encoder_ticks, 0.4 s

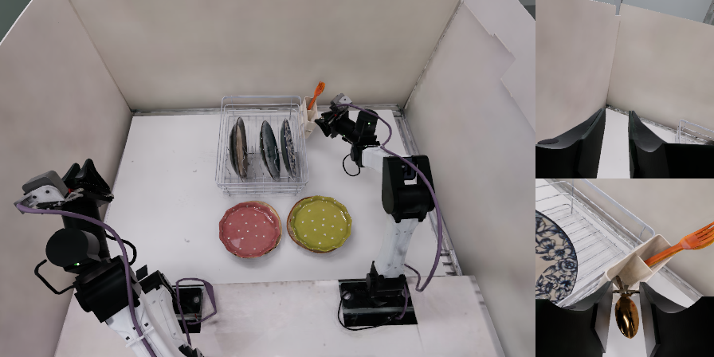R joints 2 116 70 39 -39 -16, 553 -190 175, 75 65 -9, 66 -73 20, 29. L joints 34 24 59 -17 13 -15, 179 370 468, 90 33 30, 28 -94 18, 22. Camera -163 12 968, 52 -1 -86, -3 -100 -1
2068,3369,2846,2494,1600,1864,29,2431,2322,2722,1856,2199,1878,22

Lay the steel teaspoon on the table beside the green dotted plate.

2059,3187,2763,2490,1598,1863,0,2431,2322,2722,1856,2199,1878,22
